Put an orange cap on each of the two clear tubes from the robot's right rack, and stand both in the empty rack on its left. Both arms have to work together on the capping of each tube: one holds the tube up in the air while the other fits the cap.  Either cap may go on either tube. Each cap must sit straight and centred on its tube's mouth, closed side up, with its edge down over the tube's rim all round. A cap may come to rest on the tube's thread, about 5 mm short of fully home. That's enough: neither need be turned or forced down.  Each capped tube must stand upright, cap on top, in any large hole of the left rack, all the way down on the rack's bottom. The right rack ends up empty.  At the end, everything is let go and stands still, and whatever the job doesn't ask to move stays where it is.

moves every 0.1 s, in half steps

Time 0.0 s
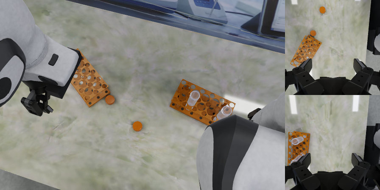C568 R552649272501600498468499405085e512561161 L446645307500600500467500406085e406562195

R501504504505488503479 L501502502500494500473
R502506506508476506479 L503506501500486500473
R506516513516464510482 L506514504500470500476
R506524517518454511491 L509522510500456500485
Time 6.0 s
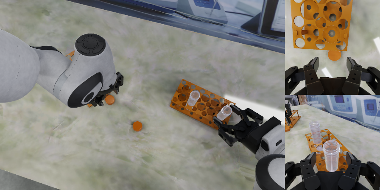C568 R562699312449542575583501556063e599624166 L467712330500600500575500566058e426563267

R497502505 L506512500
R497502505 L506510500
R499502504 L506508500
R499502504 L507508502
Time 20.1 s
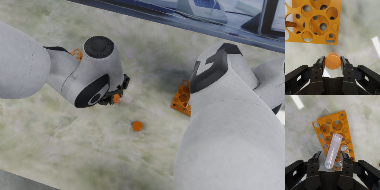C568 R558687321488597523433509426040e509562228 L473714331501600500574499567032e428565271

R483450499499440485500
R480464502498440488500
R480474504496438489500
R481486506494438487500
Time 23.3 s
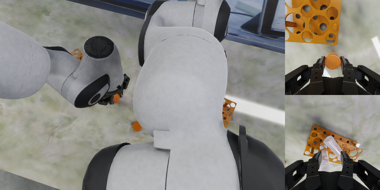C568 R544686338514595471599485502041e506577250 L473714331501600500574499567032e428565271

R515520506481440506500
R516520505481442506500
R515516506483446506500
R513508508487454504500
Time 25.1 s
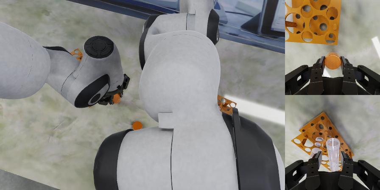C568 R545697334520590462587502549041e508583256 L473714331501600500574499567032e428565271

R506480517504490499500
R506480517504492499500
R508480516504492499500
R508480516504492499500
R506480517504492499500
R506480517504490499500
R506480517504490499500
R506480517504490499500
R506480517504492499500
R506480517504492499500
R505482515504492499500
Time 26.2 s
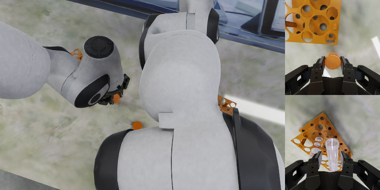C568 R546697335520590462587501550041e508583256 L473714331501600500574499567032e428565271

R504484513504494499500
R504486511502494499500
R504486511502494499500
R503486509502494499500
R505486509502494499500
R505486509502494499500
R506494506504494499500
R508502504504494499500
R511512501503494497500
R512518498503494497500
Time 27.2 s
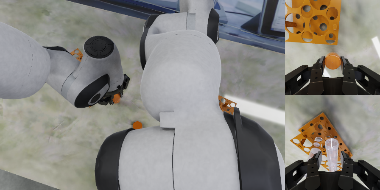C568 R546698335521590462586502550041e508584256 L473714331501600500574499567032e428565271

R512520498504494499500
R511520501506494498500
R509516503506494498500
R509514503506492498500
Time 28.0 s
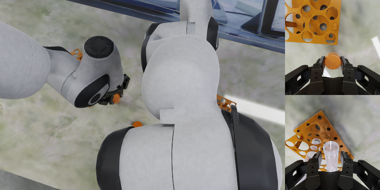C568 R547703333521590461586501551041e508585257 L473714331501600500574499567032e428565271

R507498508506494500500
R505498509506494498500
R503496509506494498500
R503496509506494498500
R503496509506494498500
R505496509506494498500
R505496509506494498500
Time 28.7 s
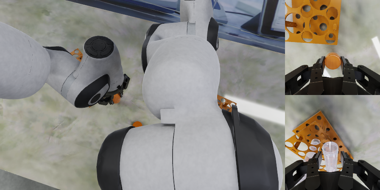C568 R548703333522590462586501551041e508585257 L473714331501600500574499567032e428565271

R504496505506494498500
R501496504504496501500
R501494504504496501500
R501494504
R501494504
R501494504
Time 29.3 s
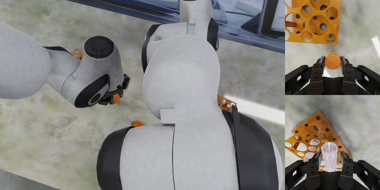C568 R548704333522590462586500551041e508585257 L473714331501600500574499567032e428565271

R501494504
R501494502
R499492498
R499492496
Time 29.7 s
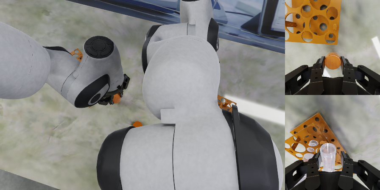C568 R548704334523591464585500553041e508585257 L473714331501600500574499567032e428565271

R497492497
R497494497
R497494497
R497496497
R497496497
R497496497
R497494497
R499494490
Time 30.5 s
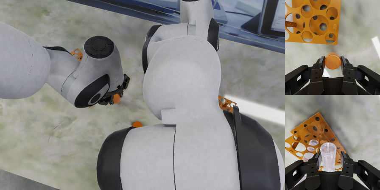C568 R548704334523591464585500553041e509584257 L473714331501600500574499567032e428565271

R499494485
R499494485
R499496490
R496496493
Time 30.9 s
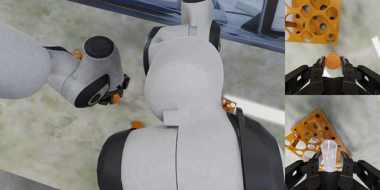C568 R549703332522591464585500553041e509583256 L473714331501600500574499567032e428565271

R497496497
R495496497500500500460
R497496499500500500460
R497496499500500500463
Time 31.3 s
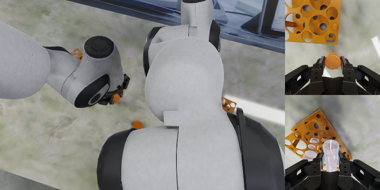C568 R549703332522591464585500553028e509583256 L473714331501600500574499567032e428565271

R497496499500500500472
R497496499500500500473
R497496499500500500473
R497496499
R499498496
hold
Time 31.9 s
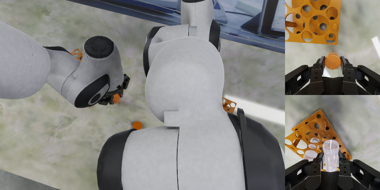C568 R548703332522591465585500553027e509583256 L473714331501600500574499567032e428565271

hold
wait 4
R501488504
R502478506
R504448511
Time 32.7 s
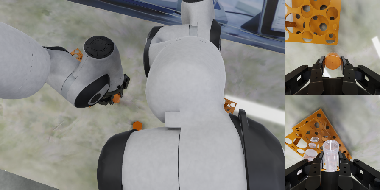C568 R549702332522591465585500553027e509582255 L473714331501600500574499567032e428565271

R506424513
R505428509
R506416506
R505410503
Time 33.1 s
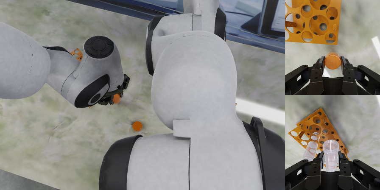C568 R549691334522591466584499554027e511578252 L473714331501600500574499567032e428565271

R507416502
R504410501498502501490
R504406499501502502490
R502414499
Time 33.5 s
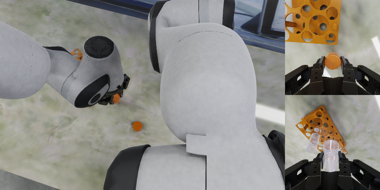C568 R549681334522592467584499554027e513574248 L473714331501600500574499567032e428565271

R496412489506498511490
R489410478512496517490
R486414471513494521490
R477420451516492524490
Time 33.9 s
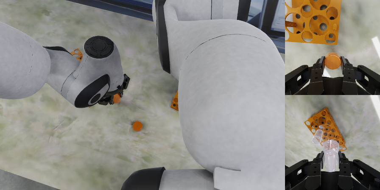C568 R548666333516595474583501556027e517567238 L473714331501600500574499567032e428565271

R469426437520492527490
R460432429522490529490
R460450437518492523490
R454460431518492523490 L500486500
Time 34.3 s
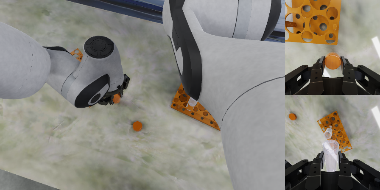C568 R544657327507598482580505559027e522559225 L473714331501600500574499567032e428565271

R450468426518490523490 L500474500
R446472419520490523490 L501464497
R456478430517492520490 L501464497
R455482426517492520490 L499448496502500499490
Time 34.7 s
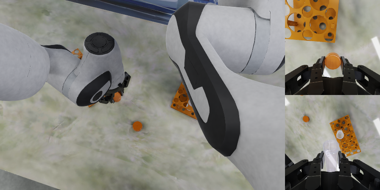C568 R537652316496600491577509563027e529554207 L474711331502600500574499568032e429563268

R452486423520492521490 L496434495
R447490416523492524490 L492420494
R455492428520492521490 L488430496
R458492430520492523490 L483422499501496502490
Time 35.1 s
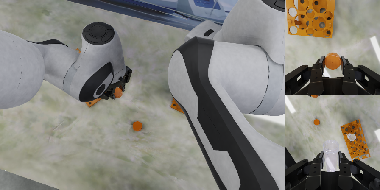C568 R531651307488599499574510567027e535554193 L475702331503600500573498568032e428560261

R462492435521492525490 L480416502501492502490
R460494435523492526490 L480406509501488502490
R465496446518494523490 L480418511503490501490
R467498458520496527490 L482416514503490501490
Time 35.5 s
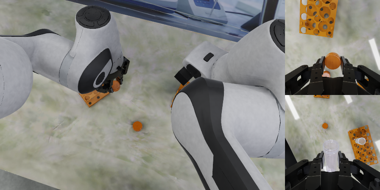C568 R524651297478597508569510572027e542557177 L474689333502600500569499573032e428556250

R467498471522494529490 L480416517501488502490
R465500478523494530490 L480410521501484502490
R472500484519496525490 L481428519501488502490
R465502503520494527490 L480426521501486502490
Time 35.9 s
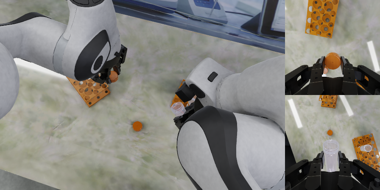C568 R520652294467593517565509576027e547561169 L474677335502600500565499576032e428555243

R459504522520494529490 L478422522499482503490
R452508535521492531490 L477414526499478503490
R462510532514494525490 L480430523501480502490
R456514544516494524490 L480426523501480502490
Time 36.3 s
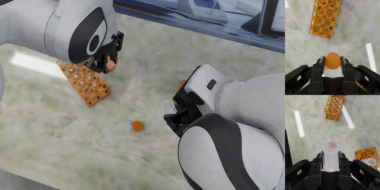C568 R513653297455586524560509579027e553562170 L472665338502600499560499580032e427554238

R450516559517494526490 L480424521501480502490
R442520572520494529490 L479414526499478503490
R457522562513496521490 L480430523501480502490
R459526568513496519490 L480434523501480502490
